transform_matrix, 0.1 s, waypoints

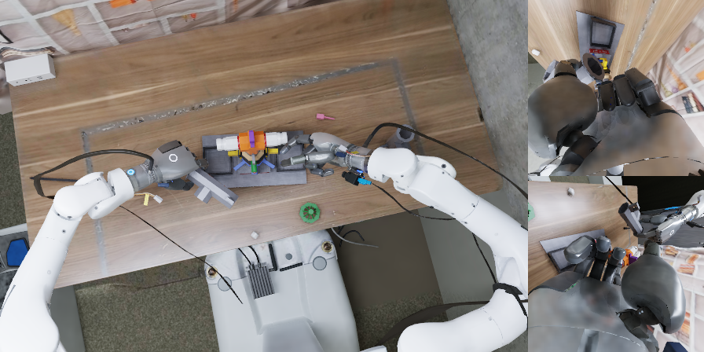R 491 -80 309, -18 94 -28, -56 14 82, 58, tips -57 -125 241, -55 -197 241, -11 -127 172, 11 -127 167, 23 -134 139. L 516 157 229, 5 -5 -100, 68 -73 7, 36, tips -74 142 220, -75 192 222, -32 148 127, -13 151 125, 2 166 111. Camera 290 20 1384, 16 -3 -99, -21 -98 0
right matrix: -0.809 -0.558 -0.183 0.491 -0.309 0.139 0.941 -0.080 -0.500 0.818 -0.285 0.309; gripper: 0.058; thumb: -0.057 -0.125 0.241; index: -0.055 -0.197 0.241; middle: -0.011 -0.127 0.172; ring: 0.011 -0.127 0.167; little: 0.023 -0.134 0.139
left matrix: 0.731 0.681 0.048 0.516 0.683 -0.729 -0.050 0.157 0.001 0.069 -0.998 0.229; gripper: 0.036; thumb: -0.074 0.142 0.220; index: -0.075 0.192 0.222; middle: -0.032 0.148 0.127; ring: -0.013 0.151 0.125; little: 0.002 0.166 0.111

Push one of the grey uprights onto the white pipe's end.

right matrix: -0.860 -0.463 -0.214 0.477 -0.299 0.119 0.947 -0.085 -0.413 0.878 -0.241 0.301; gripper: 0.060; thumb: -0.057 -0.126 0.241; index: -0.054 -0.196 0.241
left matrix: 0.783 0.621 0.045 0.500 0.622 -0.781 -0.051 0.118 0.003 0.068 -0.998 0.232; gripper: 0.000
